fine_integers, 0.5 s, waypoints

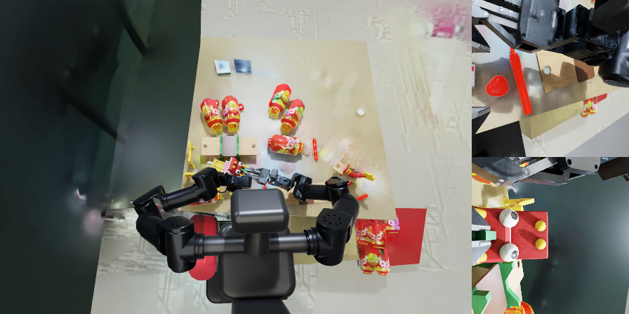R 351 -9 136, 36 93 -8, 93 -36 0, 10. L 251 -8 157, -13 -64 -76, -98 21 -1, 59. Camera 32 51 1326, 32 0 -95, -3 -100 -1
35074,-902,13592,-15449,-10605,-14229,1017,25061,-810,15719,15935,-19691,5990,5875

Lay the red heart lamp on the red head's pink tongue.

35091,-903,13594,-15465,-10602,-14243,0,23307,-2720,5700,16201,-19237,6223,6470
